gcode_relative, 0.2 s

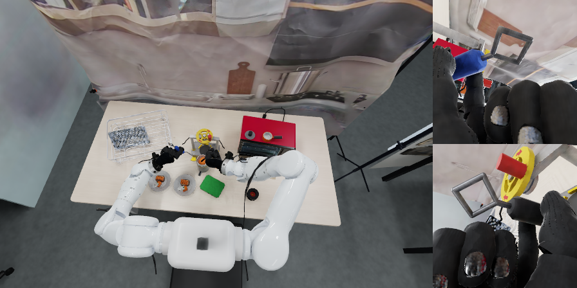R 468 9 227, 81 0 -59, -3 -100 -5, 15, tips 1 -140 190, 6 -166 183, -4 -127 90, 6 -125 86, 10 -127 69. L 479 197 202, 78 -37 -51, 19 -63 75, 18, tips -20 143 189, -16 164 178, -11 134 94, -1 132 79, 10 126 67. Camera -47 -36 1305, 46 2 -89, 7 -100 1

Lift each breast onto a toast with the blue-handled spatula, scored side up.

T1 G91 G1 X5.3 Y-17.8 Z-20.0 A0.1 B0.0 C-2.6 S0.4
T2 G91 G1 X2.0 Y0.2 Z-4.1 A4.8 B-1.9 C-2.0 S0.0
